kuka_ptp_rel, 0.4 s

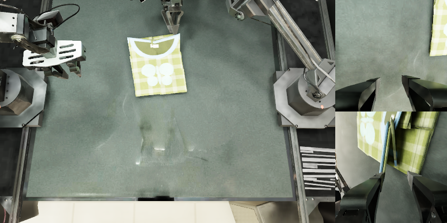R joints -42 67 -60 36 116 -50, 239 -42 52, -75 -2 -66, 64 24 -73, 34. L joints 5 -28 42 3 68 -91, 21 241 173, 2 -18 -98, 11 -98 18, 30. Camera -285 -24 862, 28 0 -96, 0 -100 0

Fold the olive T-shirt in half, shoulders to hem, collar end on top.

R: PTP_REL {A1 2.13, A2 -23.57, A3 28.16, A4 -9.67, A5 -18.90, A6 -3.66}
R: GRIP(35.2)
L: GRIP(29.9)
